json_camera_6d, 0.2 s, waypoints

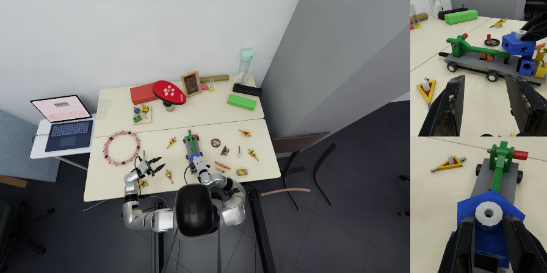R -50 128 911, -40 -53 75, 89 -44 16, 25. L -234 135 891, 82 -47 33, 57 76 -32, 37. Camera 994, -2 -38 -93
{"right": {"position": [-0.050, 0.128, 0.911], "rotation": [-0.243, -0.731, -0.638, 0.885, -0.436, 0.162], "gripper": 0.025}, "left": {"position": [-0.234, 0.135, 0.891], "rotation": [0.101, -0.449, -0.888, 0.569, 0.758, -0.319], "gripper": 0.037}}

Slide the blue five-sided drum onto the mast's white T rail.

{"right": {"position": [-0.052, 0.122, 0.915], "rotation": [-0.245, -0.732, -0.636, 0.885, -0.437, 0.161], "gripper": 0.000}, "left": {"position": [-0.234, 0.135, 0.891], "rotation": [0.102, -0.449, -0.888, 0.569, 0.758, -0.318], "gripper": 0.038}}
